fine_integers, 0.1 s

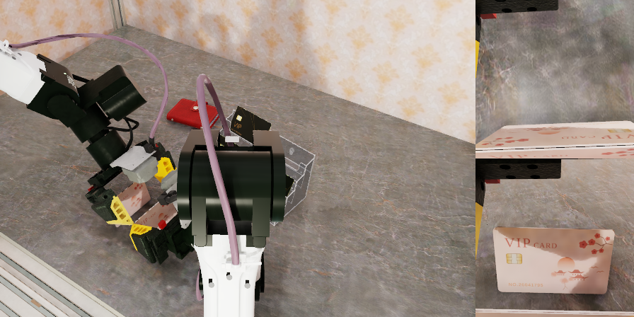R 244 1 51, 6 98 -19, 100 -6 3, 92. L 247 27 58, -2 -67 -75, -100 7 -4, 92. Camera -122 -392 652, 62 40 -68, 54 -84 0
24389,55,5125,-13856,-13330,-11761,9223,24749,2692,5752,17277,-18714,6974,9190

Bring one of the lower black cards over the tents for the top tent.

24418,-1149,7229,-13767,-13274,-12429,9300,24850,3572,8882,17154,-18743,8269,9258
